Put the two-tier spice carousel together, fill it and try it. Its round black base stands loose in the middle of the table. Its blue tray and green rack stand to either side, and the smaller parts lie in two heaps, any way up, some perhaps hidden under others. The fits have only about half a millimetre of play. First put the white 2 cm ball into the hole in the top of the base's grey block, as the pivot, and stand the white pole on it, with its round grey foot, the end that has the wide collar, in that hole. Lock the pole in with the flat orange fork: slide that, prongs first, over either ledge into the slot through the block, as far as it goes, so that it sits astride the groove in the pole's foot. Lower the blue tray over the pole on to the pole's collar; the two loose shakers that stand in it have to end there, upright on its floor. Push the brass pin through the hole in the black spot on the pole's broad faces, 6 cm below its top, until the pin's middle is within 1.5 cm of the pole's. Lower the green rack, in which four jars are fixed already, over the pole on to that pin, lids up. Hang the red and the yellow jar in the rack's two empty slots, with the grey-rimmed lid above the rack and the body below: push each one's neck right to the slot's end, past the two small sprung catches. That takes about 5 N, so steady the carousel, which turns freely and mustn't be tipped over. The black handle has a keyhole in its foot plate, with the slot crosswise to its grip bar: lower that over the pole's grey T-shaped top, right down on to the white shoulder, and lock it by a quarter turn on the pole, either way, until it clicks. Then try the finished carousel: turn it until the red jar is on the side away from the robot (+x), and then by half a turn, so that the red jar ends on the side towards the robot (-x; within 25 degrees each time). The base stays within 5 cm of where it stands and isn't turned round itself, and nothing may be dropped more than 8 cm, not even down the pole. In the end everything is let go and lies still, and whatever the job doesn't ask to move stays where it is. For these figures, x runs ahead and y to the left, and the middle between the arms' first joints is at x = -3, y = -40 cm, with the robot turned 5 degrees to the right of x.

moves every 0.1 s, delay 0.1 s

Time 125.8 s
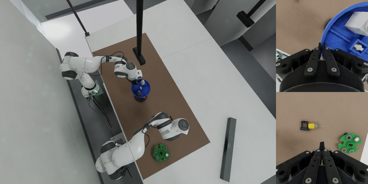C572 R571782263498600501544502410000e464722209 L490800367502600498585498448007e368723372

L500512500
L500513500
L500514499
L500514499
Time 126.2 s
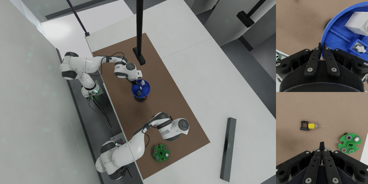C572 R571782263498600501544502410000e464722209 L490803367502600498585497448007e368723372

L500514499
L500513499
L500514499
L501514499
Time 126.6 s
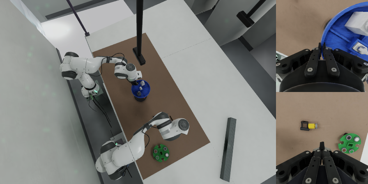C572 R571782263498600501544502410000e464722209 L489805367502600498585497448007e368723372

L501515499
L501516499
L501516499
L501516499
